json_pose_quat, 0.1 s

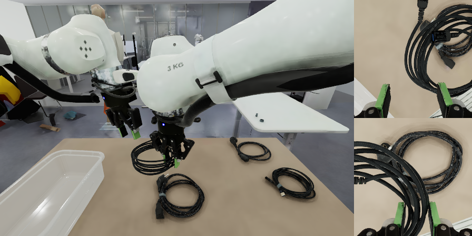R 430 -14 164, 0 0 -100, -44 -90 0, 27. L 496 125 217, -5 -21 -98, -55 -81 20, 56. Camera 25 -32 507, 90 0 -43, 0 -100 0
{"right": {"position": [0.430, -0.014, 0.164], "rotation": [0.001, 0.974, -0.226, -0.002], "gripper": 0.027}, "left": {"position": [0.496, 0.125, 0.217], "rotation": [0.110, 0.951, -0.290, 0.009], "gripper": 0.056}}

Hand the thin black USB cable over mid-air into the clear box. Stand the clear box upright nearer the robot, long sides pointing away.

{"right": {"gripper": 0.000}, "left": {"position": [0.501, 0.119, 0.218], "rotation": [0.116, 0.948, -0.298, 0.006]}}
